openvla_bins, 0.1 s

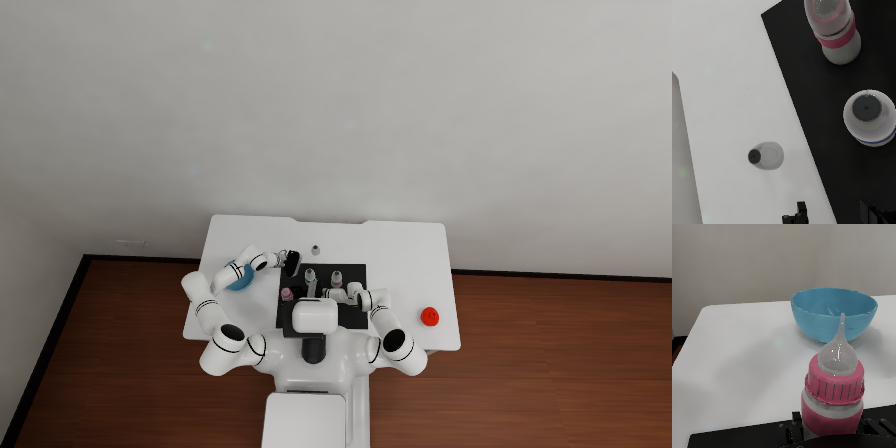R -214 319 1452, -89 12 45, 12 -87 47, 47. L -183 165 1457, 29 12 95, -29 96 -4, 51. Camera 1480, 1 -47 -88

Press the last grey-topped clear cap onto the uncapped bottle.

128 128 128 128 128 128 12 132 124 136 124 128 94 232
